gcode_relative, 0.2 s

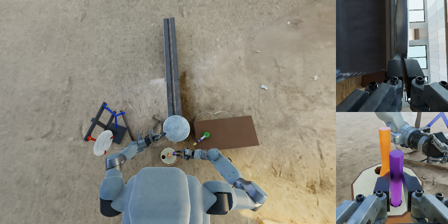R 251 -61 185, 9 94 -33, 100 -10 1, 16. L 423 -2 138, 38 -92 7, -4 6 100, 3. Camera 79 -26 1516, 36 1 -93, 0 -100 -1

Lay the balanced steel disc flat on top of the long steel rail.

T1 G91 G1 X0.1 Y1.7 Z3.3 A0.3 B-0.2 C0.1 S0.0
T2 G91 G1 X0.0 Y0.0 Z0.0 A0.0 B0.0 C0.0 S0.0
